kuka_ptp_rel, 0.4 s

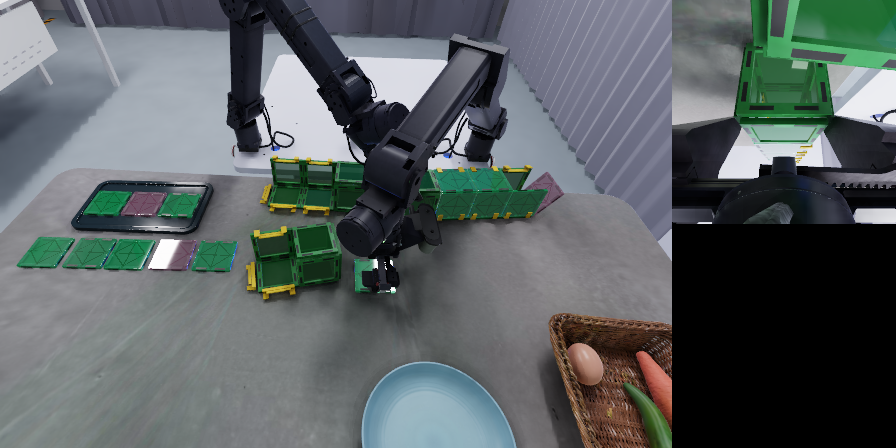R joints 53 111 68 -17 -24 -36, 204 106 78, -7 66 -75, -99 -11 0, 81. L joints -35 140 121 -69 0 -127, 395 25 16, 0 -1 -100, -100 -3 0, 70. Camera 787 -32 560, -69 -3 -73, -5 100 1

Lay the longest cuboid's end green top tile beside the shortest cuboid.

R: GRIP(50.1)
L: PTP_REL {A1 0.00, A2 0.10, A3 0.23, A4 -0.21, A5 -0.03, A6 0.06}
L: GRIP(87.8)
